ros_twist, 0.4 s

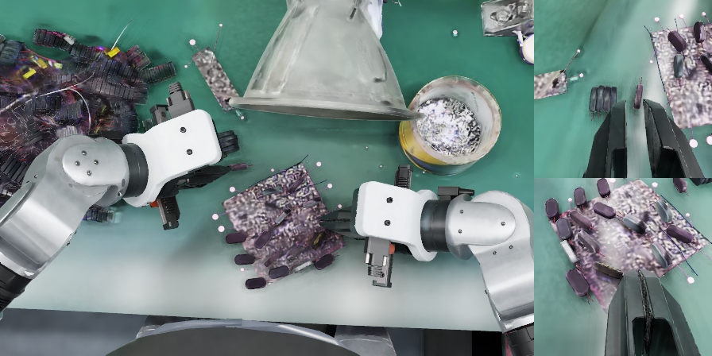R 201 -61 12, 7 82 -56, 100 -8 1, 0. L 254 52 31, 26 -67 -70, -94 -35 -1, 11. Camera 102 -1 711, 20 1 -98, 5 -100 0

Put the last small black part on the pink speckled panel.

right_twist: {linear: {x: 0.001, y: 0.000, z: 0.000}, angular: {x: 0.00, y: 0.00, z: 0.00}}
right_gripper: {position: 0.000}
left_twist: {linear: {x: 0.003, y: -0.014, z: -0.031}, angular: {x: 0.02, y: 0.01, z: -0.16}}
left_gripper: {position: 0.010}
